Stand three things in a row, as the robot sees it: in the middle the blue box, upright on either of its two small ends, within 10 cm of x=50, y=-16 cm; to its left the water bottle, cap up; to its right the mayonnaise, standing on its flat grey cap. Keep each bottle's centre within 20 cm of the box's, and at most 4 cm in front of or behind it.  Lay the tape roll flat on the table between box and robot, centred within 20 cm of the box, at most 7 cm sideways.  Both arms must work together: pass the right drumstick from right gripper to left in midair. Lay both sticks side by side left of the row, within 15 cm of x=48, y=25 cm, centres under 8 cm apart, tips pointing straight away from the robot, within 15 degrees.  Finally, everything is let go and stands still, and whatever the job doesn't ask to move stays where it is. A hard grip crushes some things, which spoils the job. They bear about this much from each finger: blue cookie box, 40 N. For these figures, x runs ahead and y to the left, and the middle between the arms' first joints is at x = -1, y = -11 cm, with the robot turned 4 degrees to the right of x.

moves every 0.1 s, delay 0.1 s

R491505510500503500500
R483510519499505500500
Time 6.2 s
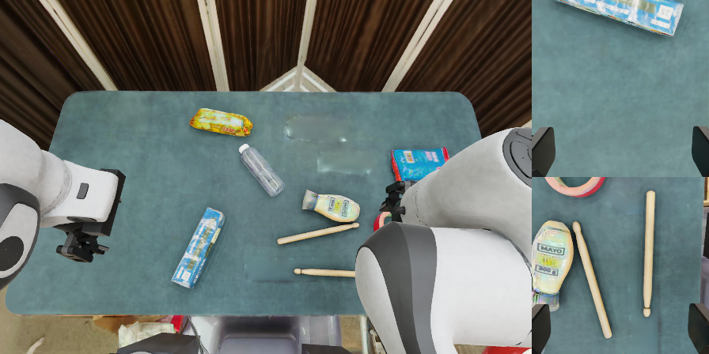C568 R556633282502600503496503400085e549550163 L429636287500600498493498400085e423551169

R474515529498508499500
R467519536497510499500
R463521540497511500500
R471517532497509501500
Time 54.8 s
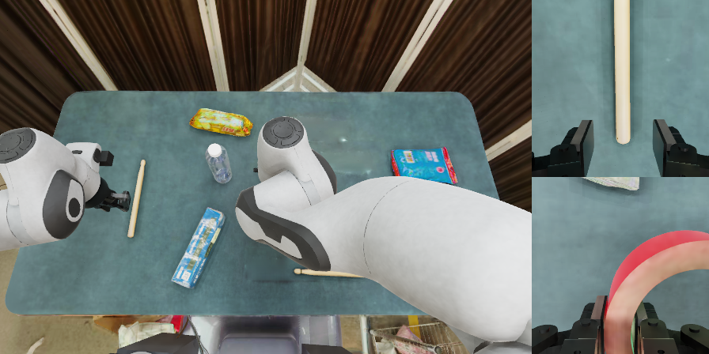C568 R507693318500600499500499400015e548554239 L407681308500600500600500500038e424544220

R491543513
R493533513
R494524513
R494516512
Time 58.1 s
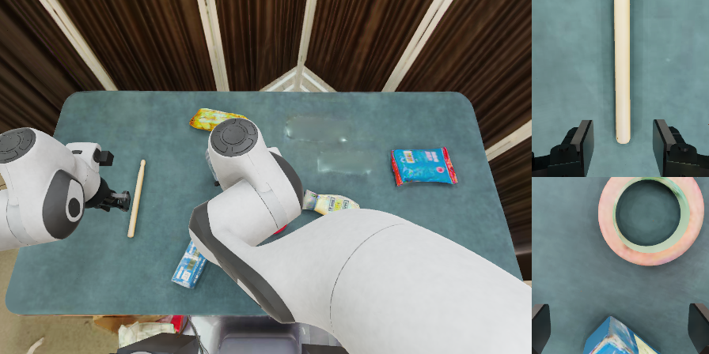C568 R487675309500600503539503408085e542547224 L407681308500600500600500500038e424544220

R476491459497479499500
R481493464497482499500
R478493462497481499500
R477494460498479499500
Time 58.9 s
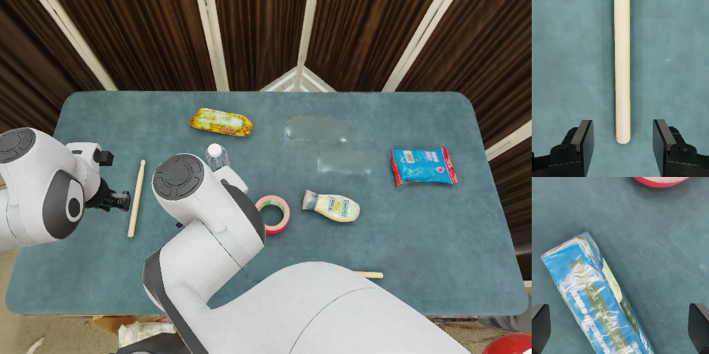C568 R470672292500600502570502428085e537546217 L407681308500600500600500500038e424544220

R479499463497481499500
R477500462497480499500
R478501463497481499500
R477506462497481499500
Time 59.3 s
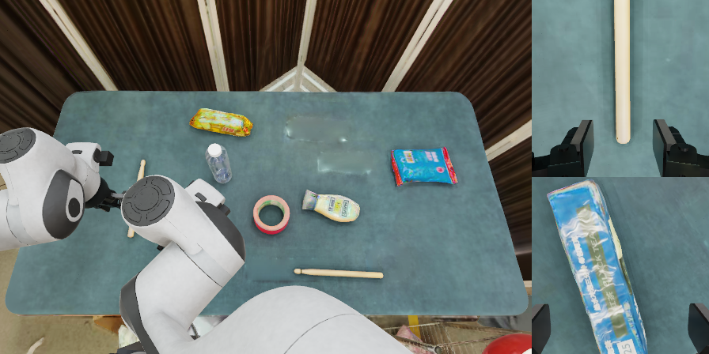C568 R461672283499600502582502442085e536546215 L407681308500600500600500500038e424544220

R476511462497481499500
R477515464497481499500
R483514474498485499500
R490520484498490500500
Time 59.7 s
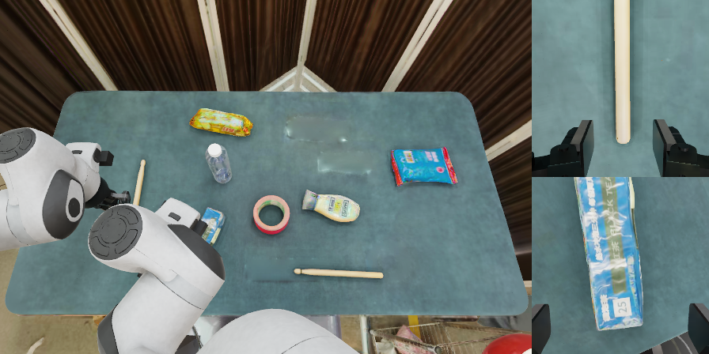C568 R454673273500600502590500456085e534546216 L407681308500600500600500500038e424544220

R496524492498493500500
R499527496498495501500
R500527496498497501500
R499525495
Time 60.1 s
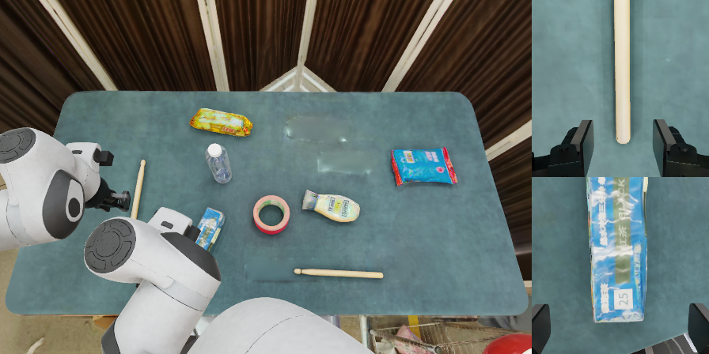C568 R452679272500600502592501462085e534547220 L407681308500600500600500500038e424544220

R499520495
R499517495
R500515496499499500500
R500514496
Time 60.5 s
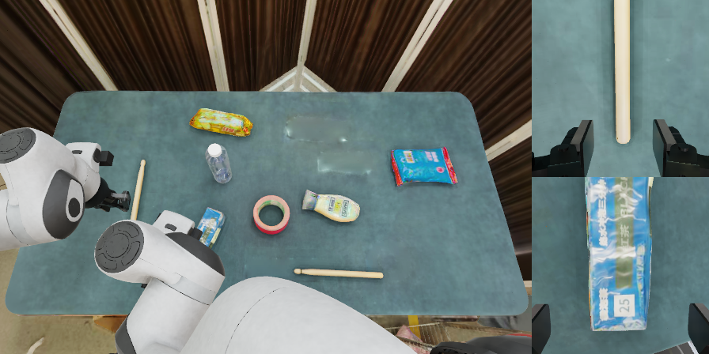C568 R452683272500600501593501463085e533549225 L407681308500600500600500500038e424544220

R500514496
R500511496
R500508497
R500506497
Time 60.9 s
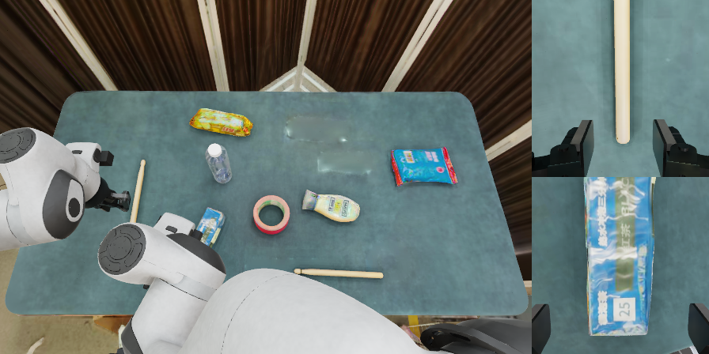C568 R452686271500600501593500463085e533550227 L407681308500600500600500500038e424544220

R501504498
R501504498
R501503498
R501503498
R501503498
R501502499
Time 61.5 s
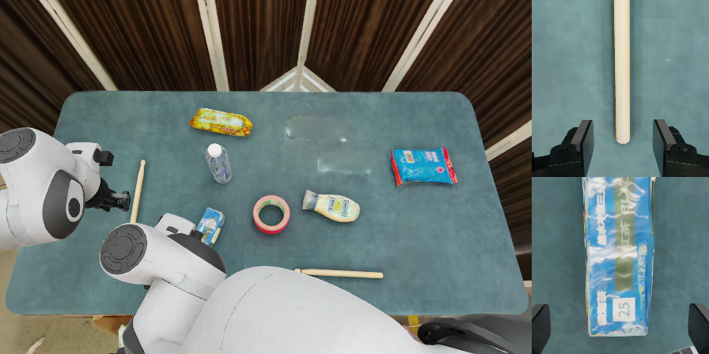C568 R452687271500600500593500463085e532550228 L407681308500600500600500500038e424544220

hold
hold
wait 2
R499509500
R499518501
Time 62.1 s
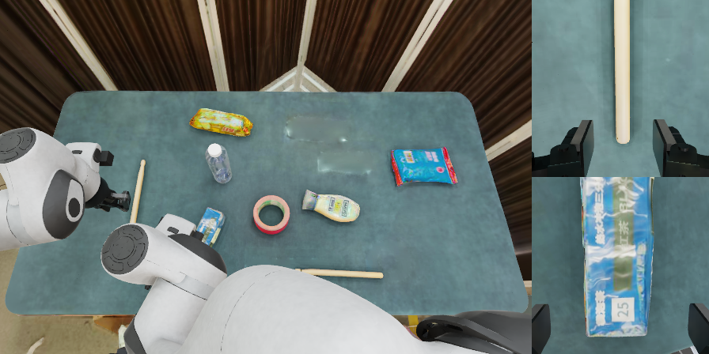C568 R452687271500600500593500463085e532551229 L407681308500600500600500500038e424544220

R498526500
R498532499
R497532500
R497530500
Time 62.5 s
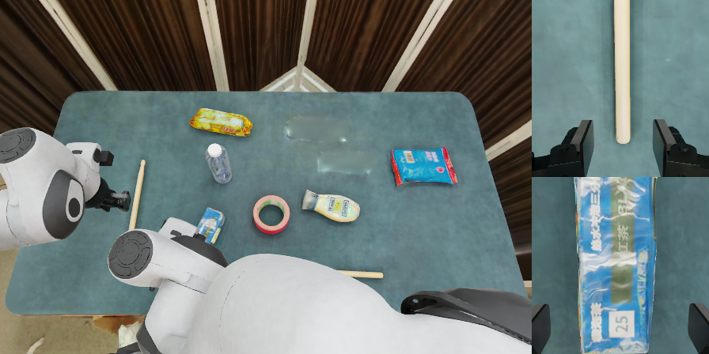C568 R453695271500600501593500464085e530554234 L407681308500600500600500500038e424544220

R496526502
R495522503
R494517504
R494514505
